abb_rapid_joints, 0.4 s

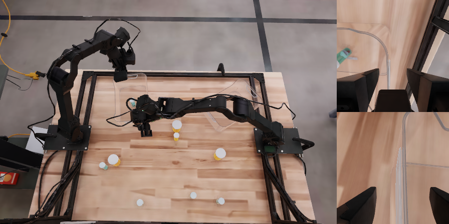R joints -6 137 112 -19 -1 -18, 63 172 101, 5 71 -70, 97 13 21, 41. L joints 60 114 90 -65 12 51, 313 240 102, -8 -19 -98, 98 15 -11, 43. Camera -302 8 1034, 40 1 -92, 2 -100 0
T_ROB_R: MoveAbsJ [-5.9,137.5,112.4,-19.0,-1.4,-18.3], vmax, fine, tool0;
T_ROB_R: g_MoveTo 41.3;
T_ROB_L: MoveAbsJ [60.1,114.2,90.0,-64.6,11.7,50.8], vmax, fine, tool0;
T_ROB_L: g_MoveTo 43.3;

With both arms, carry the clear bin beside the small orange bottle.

T_ROB_R: MoveAbsJ [-6.3,140.9,113.7,-17.1,-1.8,-18.7], vmax, fine, tool0;
T_ROB_R: g_MoveTo 15.7;
T_ROB_L: MoveAbsJ [59.7,115.1,86.5,-60.2,11.7,50.2], vmax, fine, tool0;
T_ROB_L: g_MoveTo 0.0;
